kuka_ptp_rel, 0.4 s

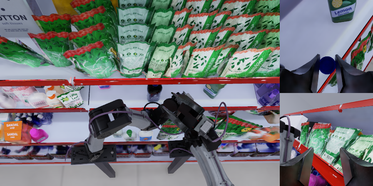R joints 14 8 7 69 -36 16, 85 -97 396, 16 65 74, 64 -64 43, 52. L joints -71 106 46 44 -18 6, 212 -207 97, 60 -76 -27, -80 -56 -19, 29. Camera -232 28 1178, 42 -3 -91, -7 -100 0

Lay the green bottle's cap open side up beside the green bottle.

R: PTP_REL {A1 -0.27, A2 0.01, A3 -0.05, A4 0.05, A5 -0.11, A6 0.28}
R: GRIP(52.0)
L: PTP_REL {A1 2.60, A2 9.64, A3 15.59, A4 -14.59, A5 6.08, A6 -4.50}
L: GRIP(0.0)
